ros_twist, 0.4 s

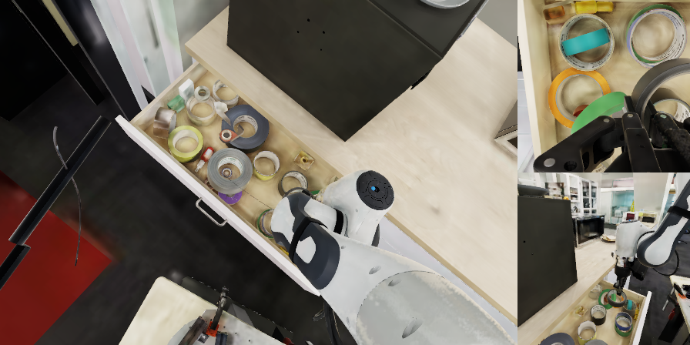R 458 49 5, 0 1 -100, 22 98 1, 11. Camera 252 233 811, 29 -1 -96, 45 -88 15

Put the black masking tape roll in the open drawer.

twist: {linear: {x: -0.043, y: 0.023, z: -0.068}, angular: {x: 0.00, y: 0.00, z: 0.00}}
gripper: {position: 0.000}
